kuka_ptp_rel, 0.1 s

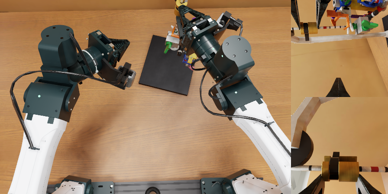R joints 22 79 65 15 -8 91, 422 -61 413, 88 48 3, 3 2 -100, 37. L joints -12 74 80 -31 34 104, 356 82 397, 63 -70 -34, -24 24 -94, 0. Camera 34 43 928, 32 -1 -95, -3 -100 0

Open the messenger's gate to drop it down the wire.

R: GRIP(0.0)
L: PTP_REL {A1 0.01, A2 -0.51, A3 -0.33, A4 -0.42, A5 -0.52, A6 0.17}
